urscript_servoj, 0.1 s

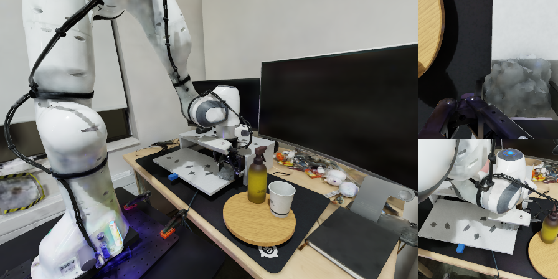R joints -10 10 -12 -146 6 157 -18, 423 -176 66, 1 2 -100, 18 98 2, 75. Camera -139 -500 449, 76 56 -33, 58 -81 -5
servoj([-0.1694, 0.1698, -0.2167, -2.5497, 0.1052, 2.7366, -0.3138])
rq_move(38)

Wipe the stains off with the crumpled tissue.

servoj([-0.1123, 0.1799, -0.2103, -2.5862, 0.0697, 2.7783, -0.2195])
rq_move(152)
